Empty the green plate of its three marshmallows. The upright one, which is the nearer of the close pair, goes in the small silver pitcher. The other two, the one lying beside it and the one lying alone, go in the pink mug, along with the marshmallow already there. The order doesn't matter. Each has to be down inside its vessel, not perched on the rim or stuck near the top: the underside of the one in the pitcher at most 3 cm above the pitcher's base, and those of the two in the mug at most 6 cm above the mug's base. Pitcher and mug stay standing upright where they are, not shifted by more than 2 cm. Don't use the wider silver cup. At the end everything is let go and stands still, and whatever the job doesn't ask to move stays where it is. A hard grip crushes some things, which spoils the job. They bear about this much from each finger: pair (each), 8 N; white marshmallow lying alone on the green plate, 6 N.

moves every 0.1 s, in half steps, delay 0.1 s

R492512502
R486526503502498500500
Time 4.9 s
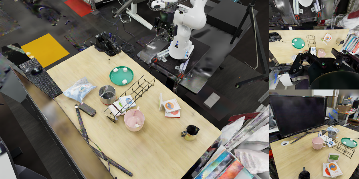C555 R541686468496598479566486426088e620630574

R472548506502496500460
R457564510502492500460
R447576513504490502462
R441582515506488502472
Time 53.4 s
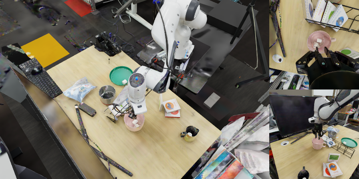C555 R502755381500600501551499586033e554637475

hold
R500504498
R498504496
R498502496
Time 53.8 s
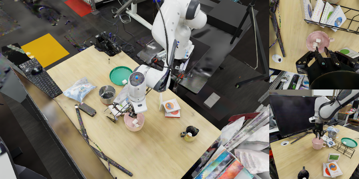C555 R503755382501600501551499586033e554636476

R496502496
R496502496
R496502496
R496502496
R496502496
R496502496
R496502494
R498502494
R498502494
R498502494
R498502494
R498504496
R498504498
R500502498
hold
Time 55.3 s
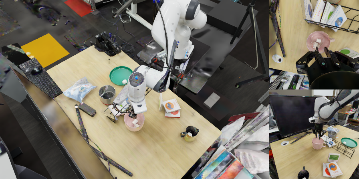C555 R502755382501600501551499586033e554637476

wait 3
R500486504
R498470508500502500500
R492456530500504500511
R489442553500506500511
R485444581502508500509
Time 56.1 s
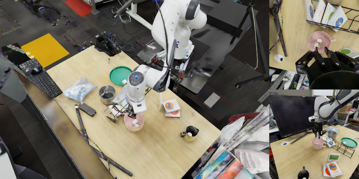C555 R501753381500600500551500586040e554636476

R488450603502508498500
R491464618504510498500
R493474622502510498500
R495482620500510498500
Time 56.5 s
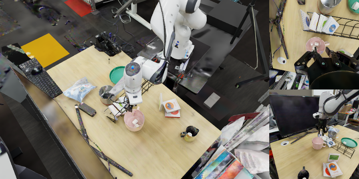C555 R497747392499600500555500583045e554630483

R493486616498508498500
R494490612498510498500
R494490610496510498500
R496490608496510498500
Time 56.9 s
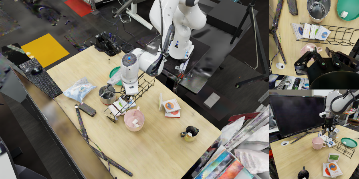C555 R493746406499600502559498580045e556624490

R498490608494512498500
R498490606494512498500
R498490606494512498500
R498490604494512498500
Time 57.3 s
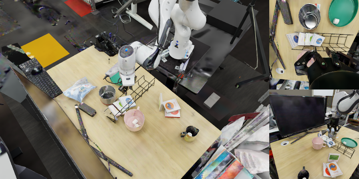C555 R489746420499600503564498577045e557620496

R498492602494512498500
R498494602494512498500
R496498600494512498500
R496502600492512498500
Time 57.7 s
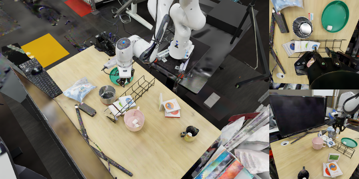C555 R485747434500600504568498573045e558617501

R496508598492512498500
R498516596492510500500
R499522592494510500500
R501532586494510500500
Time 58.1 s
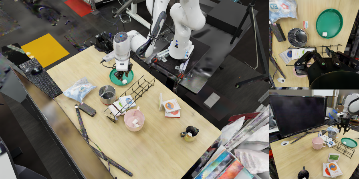C555 R481749448500600503572498570045e558616505

R499540582494510498500
R502552572492508498500
R501558560494508500500
R502550542494506500500
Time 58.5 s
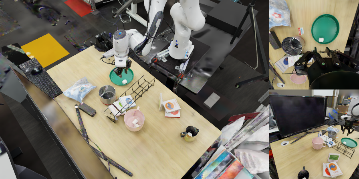C555 R480755459500600503574498567045e557616507

R504550528496504500500
R505546520
R505542516
R503538516
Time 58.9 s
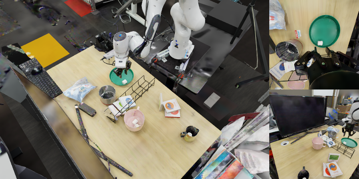C555 R479762463500600503575498566045e553618505

R503530514
R503526512494502500500
R503522510494502500500
R506520508
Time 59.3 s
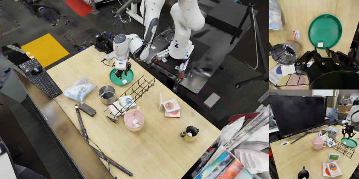C555 R479767464500600502575498566045e551620504

R506520508
R508520506
R508516506
R508510504
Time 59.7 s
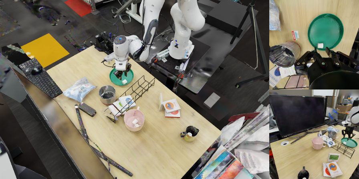C555 R479770465500600502575499566045e549621503

R506504504
R506502504
R506500504
R506500506
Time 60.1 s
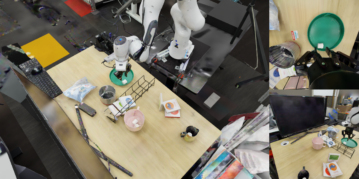C555 R479771465500600502575499566045e549621502

R506500506
R506500506
R506498504
R504496500
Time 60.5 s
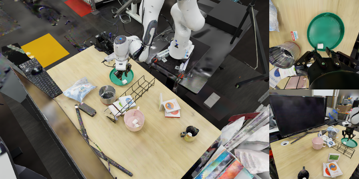C555 R479771466500600500576500566045e549621503

R504494500
R502494498
R502494500
R502494500
hold
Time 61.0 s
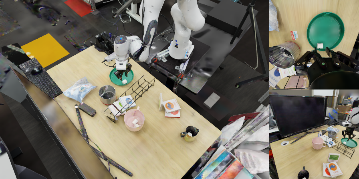C555 R480771465500600500575500566045e549621503

hold
hold
hold
hold
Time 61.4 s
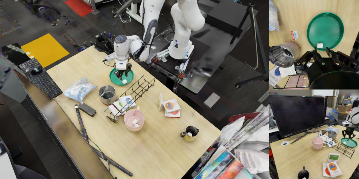C555 R480771466500600500575500566045e549621503

R498512502502502498500
R496524502
R496536502502504498500
R494546502
R492552500
R488552497
R486548495
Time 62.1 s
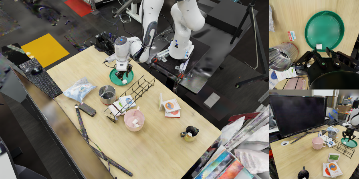C555 R481775467501600501576499565045e547622502

R484542493
R484536491
R482532491
R482528491
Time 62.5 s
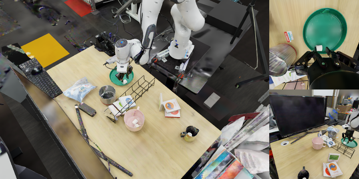C555 R481779467501600501576499564045e545625500

R482526491
R484522491
R484520491
R484518491498500502480
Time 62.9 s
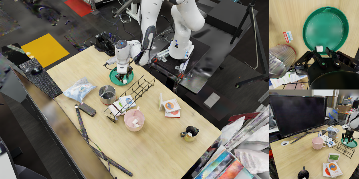C555 R481780467501600501577499564045e544626499

R484516491498500502480
R484516493498500502483
R486516495500500502493
R488514495
